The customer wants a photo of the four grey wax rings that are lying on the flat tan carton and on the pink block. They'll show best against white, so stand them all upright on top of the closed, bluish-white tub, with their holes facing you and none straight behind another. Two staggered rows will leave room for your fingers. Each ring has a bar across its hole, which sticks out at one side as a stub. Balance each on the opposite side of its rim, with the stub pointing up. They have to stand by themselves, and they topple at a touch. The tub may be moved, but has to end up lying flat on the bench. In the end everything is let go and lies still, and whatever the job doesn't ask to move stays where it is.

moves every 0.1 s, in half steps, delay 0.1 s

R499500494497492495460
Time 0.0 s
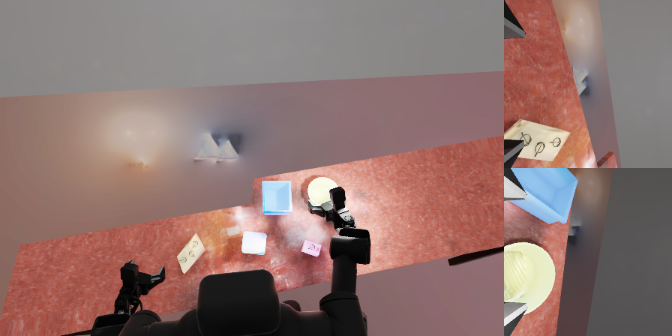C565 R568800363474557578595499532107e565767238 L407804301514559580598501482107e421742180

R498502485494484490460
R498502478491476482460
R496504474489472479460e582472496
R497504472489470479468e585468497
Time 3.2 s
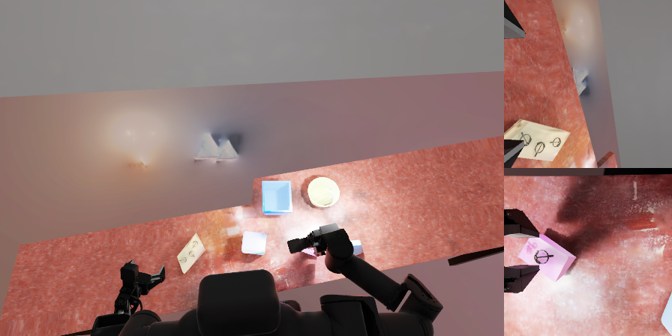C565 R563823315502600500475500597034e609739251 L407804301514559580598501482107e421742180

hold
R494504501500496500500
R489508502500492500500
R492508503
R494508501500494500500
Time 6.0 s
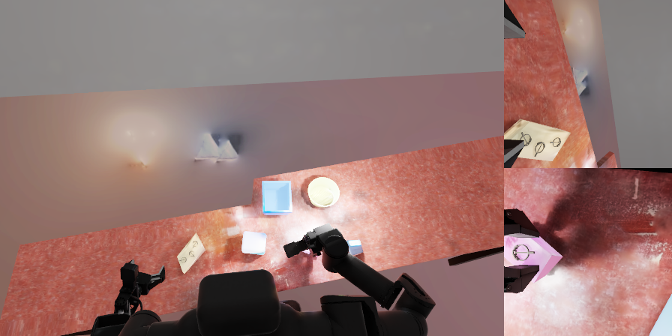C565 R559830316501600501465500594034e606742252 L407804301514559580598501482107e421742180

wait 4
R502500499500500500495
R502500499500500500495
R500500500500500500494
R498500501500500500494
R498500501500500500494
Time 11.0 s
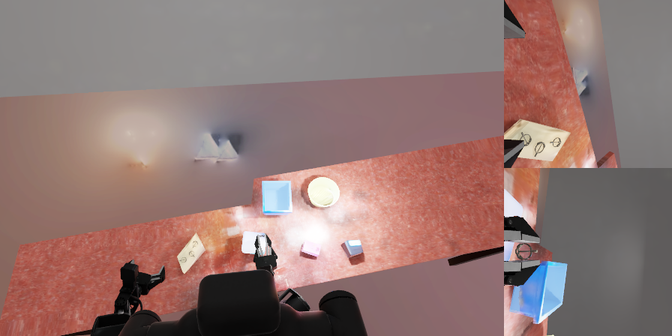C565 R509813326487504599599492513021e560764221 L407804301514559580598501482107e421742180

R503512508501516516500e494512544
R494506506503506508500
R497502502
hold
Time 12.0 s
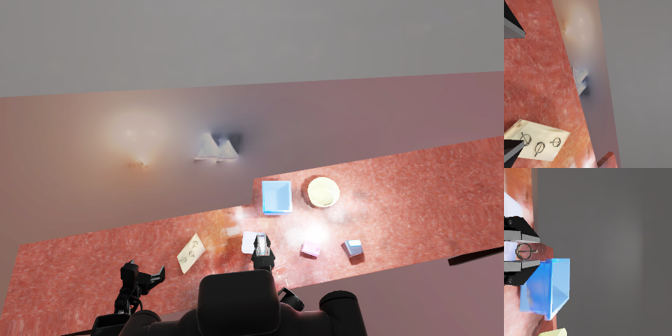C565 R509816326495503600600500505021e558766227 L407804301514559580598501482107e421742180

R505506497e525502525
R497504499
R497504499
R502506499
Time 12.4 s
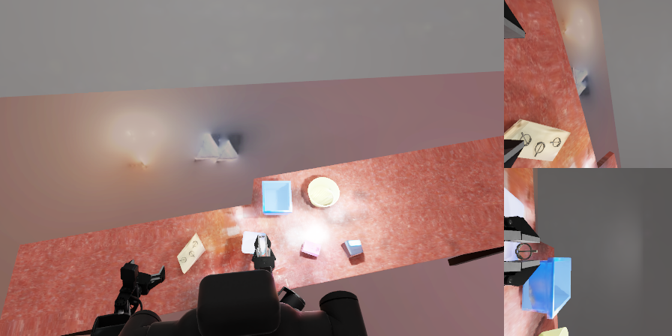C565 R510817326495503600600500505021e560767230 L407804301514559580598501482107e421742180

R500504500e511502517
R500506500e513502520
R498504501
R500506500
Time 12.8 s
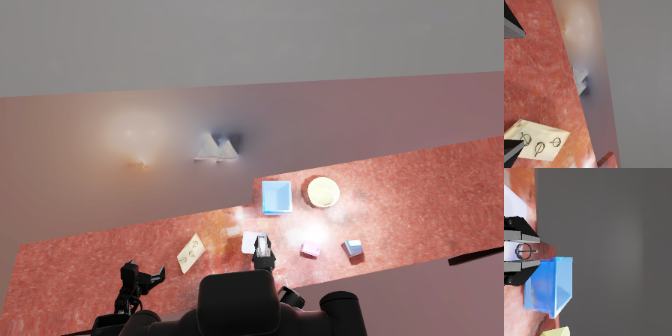C565 R510817326495503600600500505021e561767233 L407804301514559580598501482107e421742180

R502506499
R502506499
R500500500
hold
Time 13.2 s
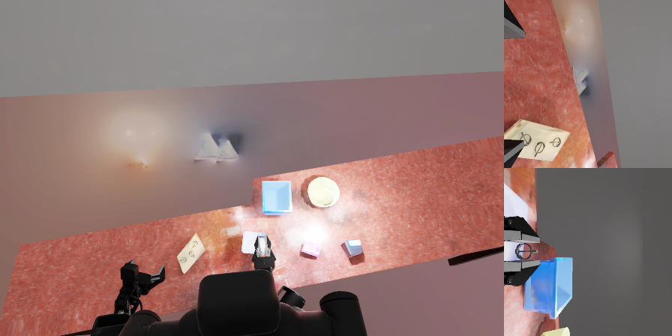C565 R510818326495502600600500505021e561767233 L407804301514559580598501482107e421742180

hold
R503504498
R503504498
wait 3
R501500497500500500514
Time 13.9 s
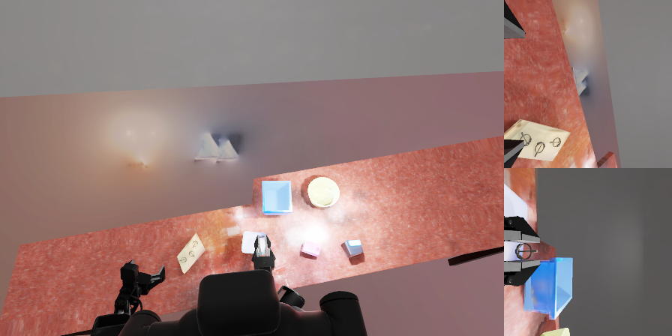C565 R510818326495502600600500505021e561767233 L407804301514559580598501482107e421742180

R501500497500500500512
R502500499500500500508
hold
hold
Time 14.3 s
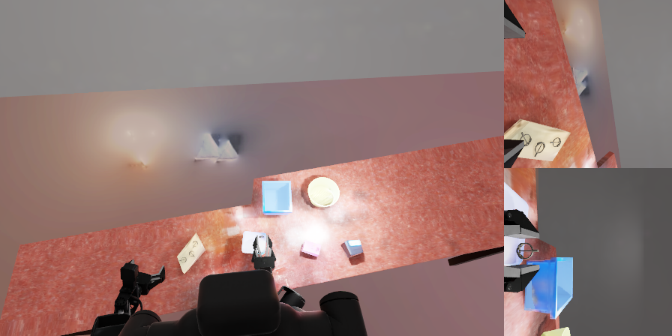C565 R510818326495503600600500505032e561767233 L407804301514559580598501482107e421742180

hold
R500496493
R499492484
R501480471
R500470462
R503468467496496500500e551484476
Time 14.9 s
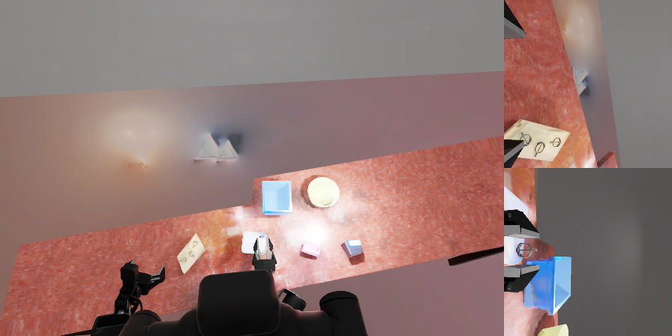C565 R510815322495502600600500505032e565766230 L407804301514559580598501482107e421742180

R506470475493492500500e560480479
R520464478490486499500
R529466475486484497500
R547466478488486496500
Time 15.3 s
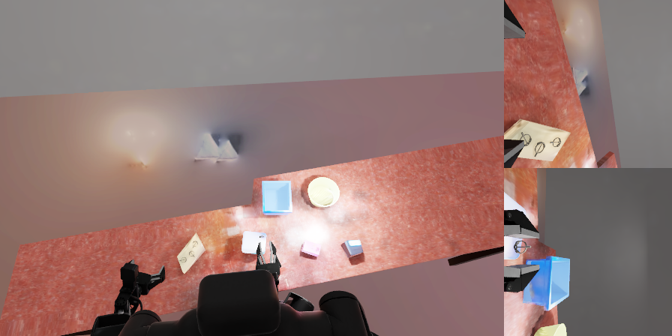C565 R513809317488509599599499512032e578760225 L407804301514559580598501482107e421742180

R560468484489488497500
R555476487490490499500
R555478490492490498500
R561478493492488498500
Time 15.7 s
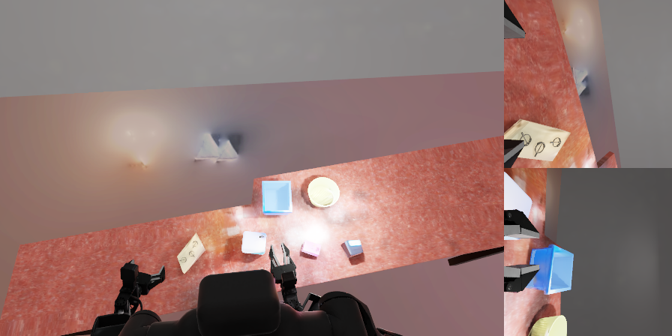C565 R525804314480518596598499520032e595750223 L407804301514559580598501482107e421742180

R563480496491490496500
R536486497496494498500e532464499
R525486499494494499500e528468499
R531488497493492500500
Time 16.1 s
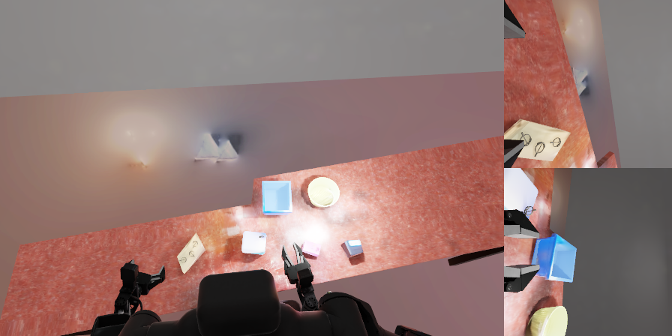C565 R535801313475523594596499526032e606740225 L407804301514559580598501482107e421742180

R533484501494492499500
R526488500494494499500
R514490500497496499500
R522486501496494498500
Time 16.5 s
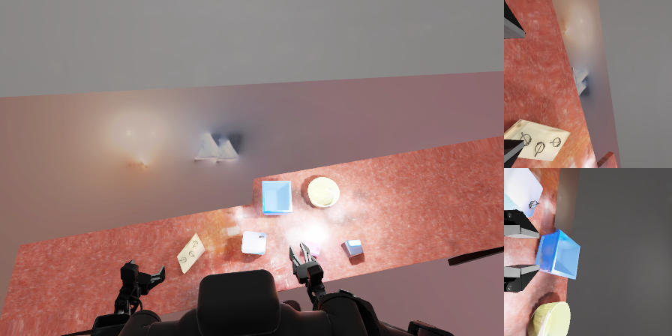C565 R541799313471528591595500531032e613732228 L407804301514559580598501482107e421742180

R531480500492490498500
R520484502496494498500
R503492501
hold
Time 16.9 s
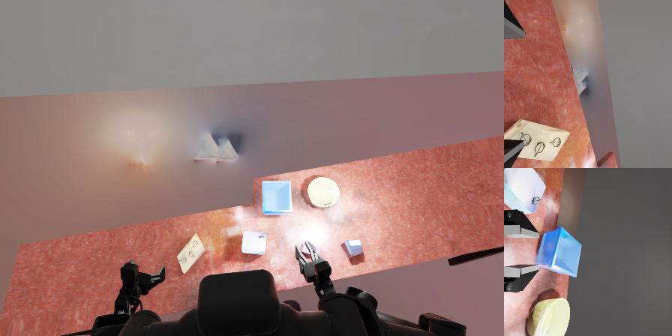C565 R545796313467531589594500534032e617725232 L407804301514559580598501482107e421742180

hold
hold
L503500501497492495460
L506500501494486487460
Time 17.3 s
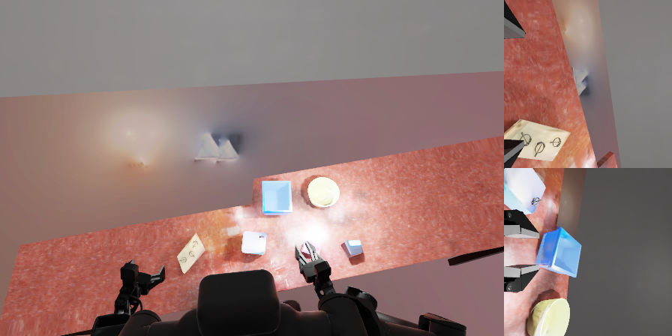C565 R545796313467531589594500534032e617725232 L407805301514559579599500483103e421742180

L509496504493480481460e492500503
L505498504489474479460e486500504
L513500502486476478469
L510498505488474477482
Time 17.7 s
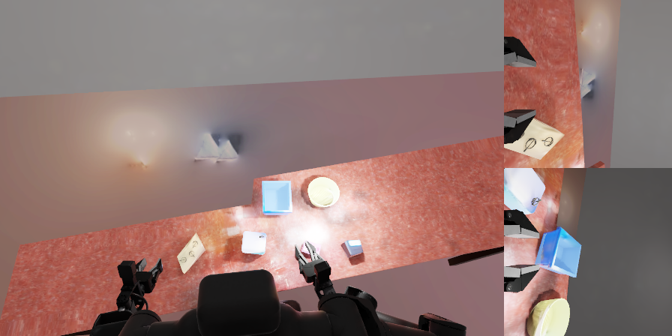C565 R545796313468531589594500534032e617725231 L409805301510564576599485500046e421743181

L511496507488474477494e511520517
L511496507486474478500e502520518
L513498506485476479500
L515498509486474478500
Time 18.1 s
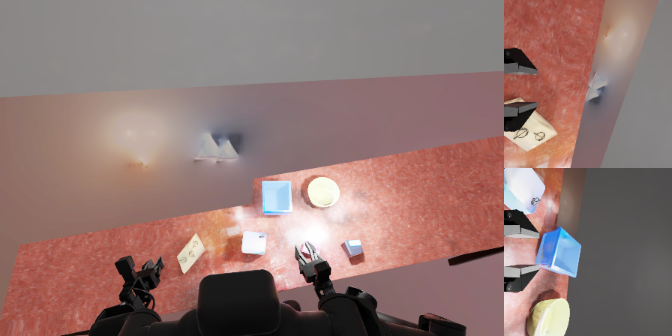C565 R545796313468531589594500534032e617725231 L412806301507571570593469521034e425747185

L516498511487474480500e528534534
L518500510486474481500e522530536
L519508507483474480500
L522506510483472480500
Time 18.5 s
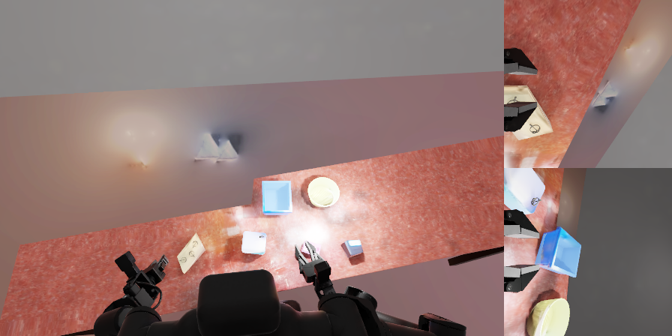C565 R545796313468531589594500534032e617725231 L416807302506578562581460543034e431754191

L522508510481472481500e499516524
L526512508481474481500e493512519
L529516505481474484500
L530516507481474484500
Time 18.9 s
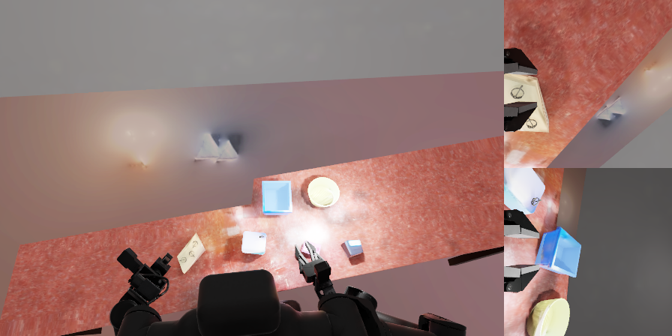C565 R545796313468531589594500534032e617725231 L420809303504586551564458564034e434758197

L531516509481474484500e498512520
L528518506479474485500e495510519
L526520505478474488500
L523520507479472489500
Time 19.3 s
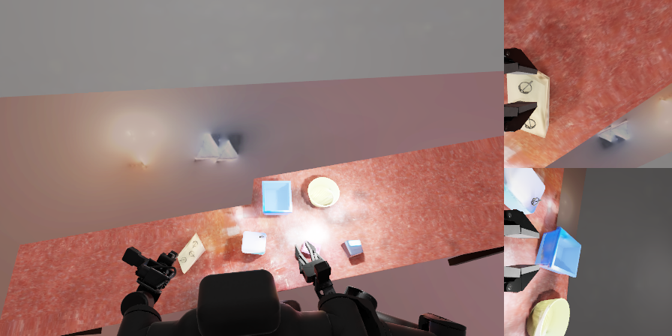C565 R545796313468531589594500534032e617725231 L425813303504592538545464582034e435761201

L523520507480470491500e499512524
L522520505480472491500e494510525
L518520503480472494500
L514518503480470494500
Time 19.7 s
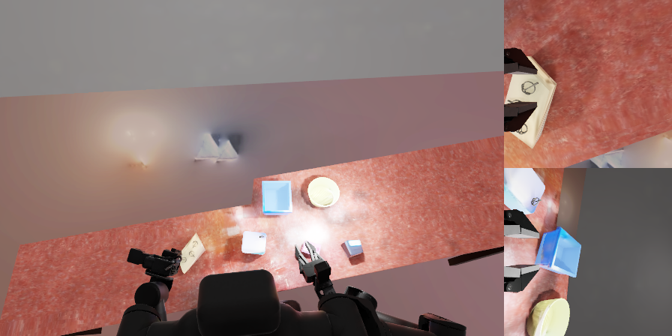C565 R545796313468531589594500534032e617725231 L428817304503597524522476595034e435763207

L513516506481468495500e497512533
L510516505482470497500e420504526
L509510504489484497500
L503514493487486501500e343476550
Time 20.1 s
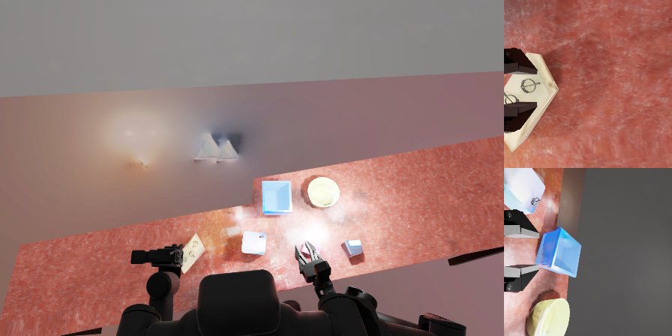C565 R545796313468531589594500534032e617725231 L430820305503599512499488599034e427765214

L506514494487482501500
L506510501489486502500
L504510502491488501500e445484560
L504512502493486500500
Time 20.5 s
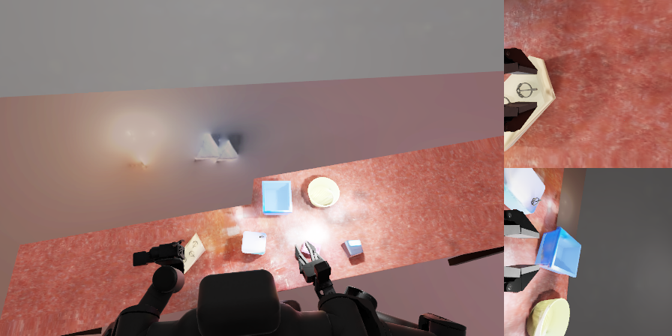C565 R545796313468531589594500534032e617725231 L430823304502600503486497599034e403760225

L501510502494488501500
L503506501496496500500e485494526
hold
hold
